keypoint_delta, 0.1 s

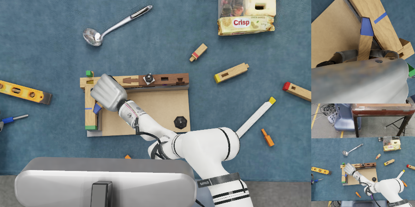R -155 1050 185, -11 99 6, -82 -13 56, 22, tips 4 99 116, -9 120 146, -17 78 93, -35 75 87, -51 83 81. L -514 1082 118, 17 98 5, -25 0 97, 26, tips -2 90 119, 19 115 149, 18 81 75, 34 84 74, 51 87 68. Camera 1136, 0 99 15, 100 0 0

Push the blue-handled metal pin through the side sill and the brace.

R500500500482497513518503487t500500501m500500500r500500500l500500500 L501501501496499513503499485t500499501i500502501m500500500r500500500l500500500
